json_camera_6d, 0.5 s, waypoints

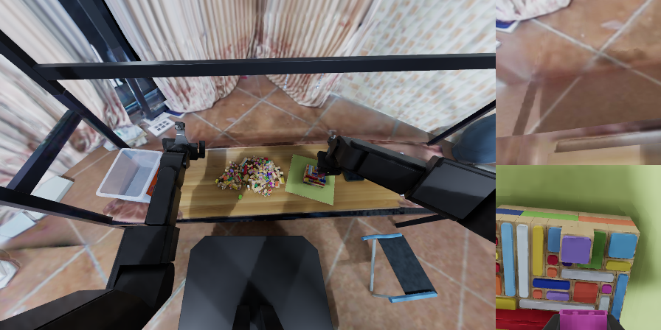R 296 30 621, -1 50 87, 97 20 -11, 22. L -239 -92 636, -8 -49 87, 99 6 12, 99. Base. Camera 622, -1 -50 -87
{"right": {"position": [0.296, 0.030, 0.621], "rotation": [0.223, -0.843, 0.490, 0.975, 0.196, -0.106], "gripper": 0.022}, "left": {"position": [-0.239, -0.092, 0.636], "rotation": [0.108, -0.871, -0.479, 0.991, 0.057, 0.120], "gripper": 0.099}, "base": [0.000, 0.000, 0.000]}

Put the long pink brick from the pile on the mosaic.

{"right": {"position": [0.306, 0.035, 0.630], "rotation": [0.231, -0.843, 0.486, 0.973, 0.200, -0.116], "gripper": 0.000}, "left": {"position": [-0.238, -0.092, 0.636], "rotation": [0.108, -0.871, -0.479, 0.991, 0.057, 0.120], "gripper": 0.099}, "base": [0.000, 0.000, 0.001]}
